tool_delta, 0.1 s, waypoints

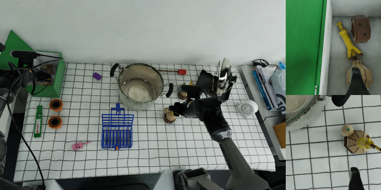R 270 669 290, 1 94 33, 100 1 -4, 49. L -340 704 435, -9 79 60, 100 6 7, 46. Camera 864, 14 88 46, 99 -16 0

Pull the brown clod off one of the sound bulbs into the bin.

R500500499500499500499 L506499494500502500502
